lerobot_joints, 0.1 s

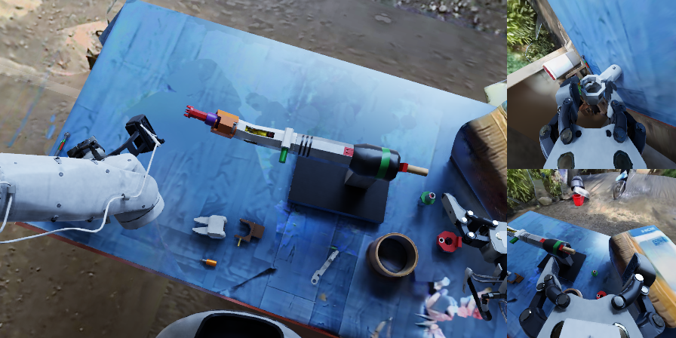R joints -59 16 40 -127 2 12 -15, 457 -341 246, 93 26 -27, 27 -96 0, 120. L joints -25 -61 55 -103 18 40 -69, 443 360 83, 36 63 -68, -53 -46 -71, 44. Camera 232 -15 857, 30 5 -95, 17 -98 0
{"right_j1.pos": -59.5, "right_j2.pos": 16.3, "right_j3.pos": 40.4, "right_j4.pos": -127.4, "right_j5.pos": 2.1, "right_j6.pos": 11.7, "right_j7.pos": -14.5, "right_grip.pos": 99, "left_j1.pos": -24.6, "left_j2.pos": -60.6, "left_j3.pos": 55.3, "left_j4.pos": -103.0, "left_j5.pos": 17.7, "left_j6.pos": 40.2, "left_j7.pos": -69.1, "left_grip.pos": 37}

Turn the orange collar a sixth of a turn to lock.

{"right_j1.pos": -59.5, "right_j2.pos": 16.3, "right_j3.pos": 40.4, "right_j4.pos": -127.4, "right_j5.pos": 2.1, "right_j6.pos": 11.7, "right_j7.pos": -14.5, "right_grip.pos": 100, "left_j1.pos": -24.4, "left_j2.pos": -60.7, "left_j3.pos": 55.3, "left_j4.pos": -102.8, "left_j5.pos": 17.6, "left_j6.pos": 39.8, "left_j7.pos": -69.2, "left_grip.pos": 0}
